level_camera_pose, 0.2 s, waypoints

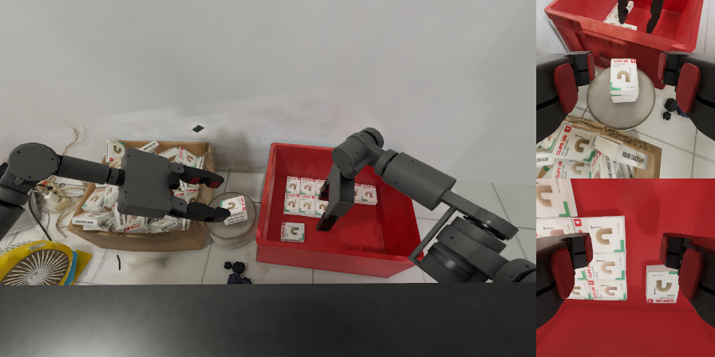R 205 896 454, -7 99 8, -17 7 -98, 106. L -159 707 410, 72 67 19, 21 4 -98, 106. Base. Camera 968, -1 82 57, 100 1 0
R551724364493599508483507402106 L460677353572567519521504402106 B500500500

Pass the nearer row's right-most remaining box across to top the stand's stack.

R555725365495600509486508401106
